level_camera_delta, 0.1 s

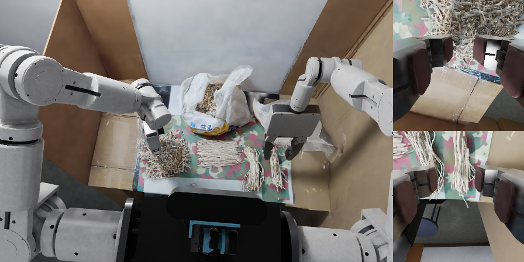R 333 1135 361, 3 97 -23, 100 -4 -6, 70. L -144 1179 416, -1 100 0, 23 0 -97, 42. Camera 1266, 2 93 38, 100 -2 0

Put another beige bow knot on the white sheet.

R500500500500500500499 L500500500500500500505
